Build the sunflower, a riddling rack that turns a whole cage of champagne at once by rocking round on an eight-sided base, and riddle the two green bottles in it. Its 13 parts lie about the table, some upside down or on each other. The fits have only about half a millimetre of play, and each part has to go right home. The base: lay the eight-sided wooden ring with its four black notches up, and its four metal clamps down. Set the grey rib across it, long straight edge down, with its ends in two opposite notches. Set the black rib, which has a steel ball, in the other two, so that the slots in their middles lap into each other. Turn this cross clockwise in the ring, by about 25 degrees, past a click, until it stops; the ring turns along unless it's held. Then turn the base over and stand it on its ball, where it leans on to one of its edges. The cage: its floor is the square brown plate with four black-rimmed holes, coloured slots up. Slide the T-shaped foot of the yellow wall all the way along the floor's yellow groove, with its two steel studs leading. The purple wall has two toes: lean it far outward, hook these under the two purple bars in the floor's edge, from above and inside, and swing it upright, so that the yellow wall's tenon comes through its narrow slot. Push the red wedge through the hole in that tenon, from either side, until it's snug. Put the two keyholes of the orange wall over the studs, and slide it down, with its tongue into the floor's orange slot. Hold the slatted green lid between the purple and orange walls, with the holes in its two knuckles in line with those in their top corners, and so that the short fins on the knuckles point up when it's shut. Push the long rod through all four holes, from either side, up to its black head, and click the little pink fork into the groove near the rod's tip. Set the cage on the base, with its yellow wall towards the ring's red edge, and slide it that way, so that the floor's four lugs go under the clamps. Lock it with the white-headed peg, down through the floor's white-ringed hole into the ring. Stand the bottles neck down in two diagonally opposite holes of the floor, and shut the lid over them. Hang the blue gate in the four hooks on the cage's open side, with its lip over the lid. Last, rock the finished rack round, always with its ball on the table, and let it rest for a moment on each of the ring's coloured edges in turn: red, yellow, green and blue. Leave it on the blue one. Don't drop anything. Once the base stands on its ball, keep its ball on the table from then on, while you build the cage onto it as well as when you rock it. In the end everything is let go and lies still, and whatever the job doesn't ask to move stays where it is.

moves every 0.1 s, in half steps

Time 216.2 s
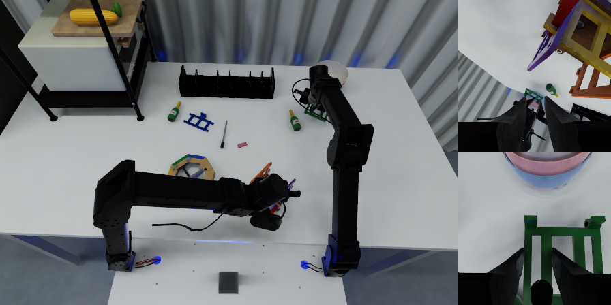C556 R586694443518581555588512453031 L542676344554559560417549527021

R418350477531516534490 L510446541449446424500
R421354469531518536490 L508446541449448424500
R423358458530516538490 L506442542447450423500
R425358454528516540490 L504440540446452421500
R427356444529514544490 L502438540446454419500
